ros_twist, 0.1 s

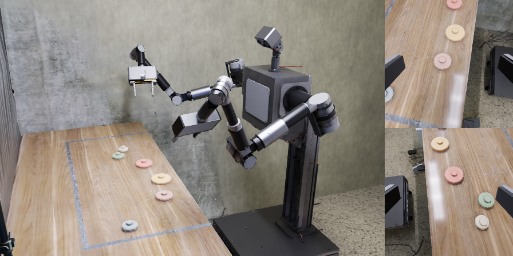R 646 -327 314, 12 70 -71, 99 -17 0, 82. L 645 337 314, 13 -70 -70, -98 -18 1, 82. Base. Head 0 46. Camera 1078 1626 849, -32 -88 -34, -94 34 0

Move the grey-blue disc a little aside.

right_twist: {linear: {x: 0.000, y: 0.000, z: 0.000}, angular: {x: 0.00, y: 0.00, z: 0.00}}
right_gripper: {position: 0.082}
left_twist: {linear: {x: 0.000, y: 0.000, z: 0.000}, angular: {x: 0.00, y: 0.00, z: 0.00}}
left_gripper: {position: 0.082}
cmd_vel: {linear: {x: 0.052, y: 0.008}, angular: {z: 0.00}}
head: {pan: 0.00, tilt: 0.00}
